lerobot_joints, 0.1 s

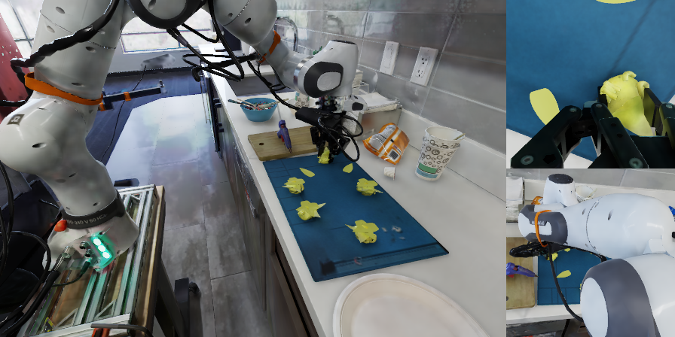R joints 2 34 7 -97 -6 131 -13, 667 104 19, -1 0 -100, -41 91 0, 39. Camera 289 -535 451, 17 82 -55, 97 -22 -4
{"j1.pos": 2.3, "j2.pos": 33.8, "j3.pos": 7.5, "j4.pos": -97.2, "j5.pos": -5.8, "j6.pos": 131.2, "j7.pos": -12.7, "grip.pos": 44}

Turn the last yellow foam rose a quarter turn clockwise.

{"j1.pos": 2.7, "j2.pos": 33.5, "j3.pos": 6.9, "j4.pos": -97.1, "j5.pos": -4.9, "j6.pos": 131.1, "j7.pos": -7.7, "grip.pos": 0}
